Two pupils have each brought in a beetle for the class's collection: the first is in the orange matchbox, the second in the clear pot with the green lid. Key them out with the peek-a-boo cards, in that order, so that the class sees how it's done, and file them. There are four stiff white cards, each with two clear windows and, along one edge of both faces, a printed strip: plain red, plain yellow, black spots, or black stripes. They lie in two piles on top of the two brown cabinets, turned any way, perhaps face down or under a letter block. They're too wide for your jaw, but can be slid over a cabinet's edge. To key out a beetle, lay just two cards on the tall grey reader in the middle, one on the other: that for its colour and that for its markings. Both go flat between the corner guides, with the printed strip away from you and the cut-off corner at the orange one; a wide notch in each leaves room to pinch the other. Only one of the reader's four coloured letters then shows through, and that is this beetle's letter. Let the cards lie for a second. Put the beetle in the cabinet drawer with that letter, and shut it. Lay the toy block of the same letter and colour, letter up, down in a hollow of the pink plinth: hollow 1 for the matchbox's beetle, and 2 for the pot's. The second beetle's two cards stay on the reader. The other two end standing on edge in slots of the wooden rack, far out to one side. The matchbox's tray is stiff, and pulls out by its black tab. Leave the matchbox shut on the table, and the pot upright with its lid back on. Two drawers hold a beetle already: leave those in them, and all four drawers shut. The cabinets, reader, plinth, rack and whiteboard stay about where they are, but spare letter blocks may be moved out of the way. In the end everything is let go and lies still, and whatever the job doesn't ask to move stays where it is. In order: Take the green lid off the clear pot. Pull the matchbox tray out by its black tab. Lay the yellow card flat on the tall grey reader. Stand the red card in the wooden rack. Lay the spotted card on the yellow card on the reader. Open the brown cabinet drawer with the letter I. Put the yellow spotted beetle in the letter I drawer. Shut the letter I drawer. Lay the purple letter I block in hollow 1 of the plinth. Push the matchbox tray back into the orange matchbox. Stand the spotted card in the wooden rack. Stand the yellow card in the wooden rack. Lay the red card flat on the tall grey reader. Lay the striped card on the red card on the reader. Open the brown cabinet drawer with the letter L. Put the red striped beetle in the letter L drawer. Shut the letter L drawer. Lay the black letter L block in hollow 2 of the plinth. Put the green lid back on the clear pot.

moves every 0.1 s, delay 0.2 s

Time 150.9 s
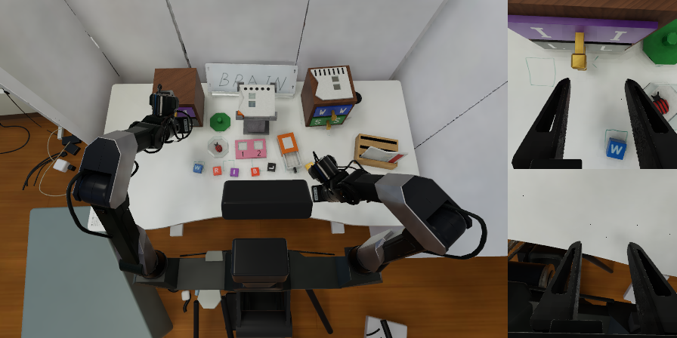C572 R558721302498598519600501508042 L440708362499580560600499503050

L519512480497502499500
L517513481
L522517480498501499500
L529522474497503498500
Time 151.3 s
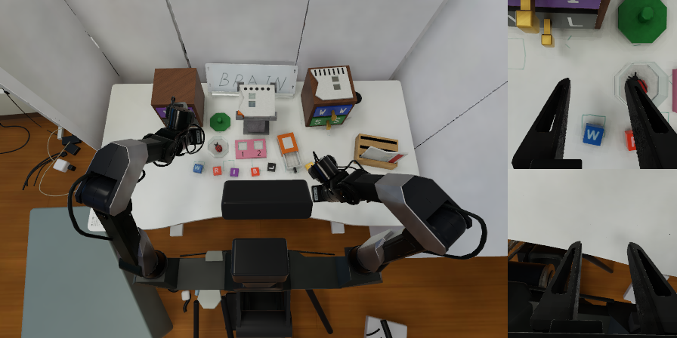C572 R558721302498598519600501508042 L450712355501579561600497502050

L518517480497502500500
L517517480497502501500
L521518478498501500500
L527522472497503500500
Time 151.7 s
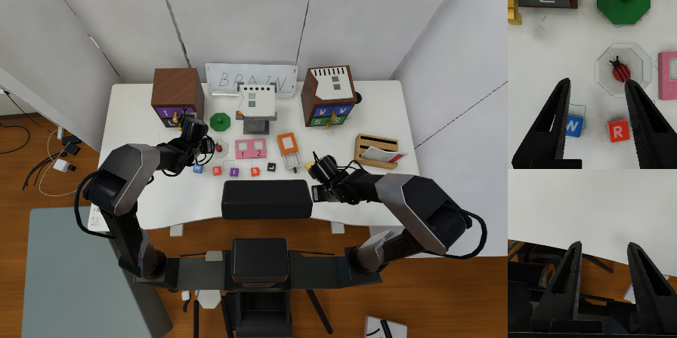C572 R558721302498598519600501508042 L458717349505580560600495500050

L516516479497503501500
L516516480498503501500
L520518479500502502500
L527522473499505502500
